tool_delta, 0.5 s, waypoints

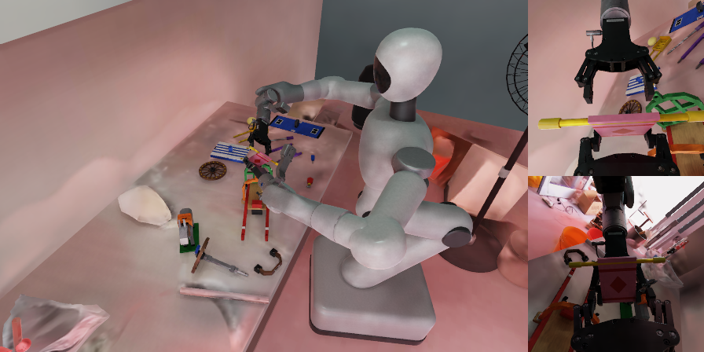R -18 736 983, -9 26 -96, -72 -68 -12, 69. L -42 773 942, -35 20 91, 72 68 13, 58. Camera 1016, 0 66 75, 100 0 0

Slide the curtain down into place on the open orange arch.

R498499492500499500501 L500500500500500500459
